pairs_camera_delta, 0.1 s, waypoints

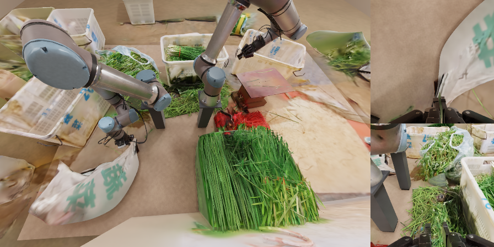R 435 -534 995, -76 39 52, -14 -88 46, 19. L -417 145 913, -3 47 88, -91 36 -22, 5. Camera 1147, 3 -47 -88

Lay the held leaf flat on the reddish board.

R: position x=-112 y=-23 z=-28 rotation rx=+0.1 ry=+0.0 rz=+0.2 grip=+5 | L: position x=-40 y=-80 z=-80 rotation rx=-0.3 ry=+0.2 rz=+0.1 grip=-4
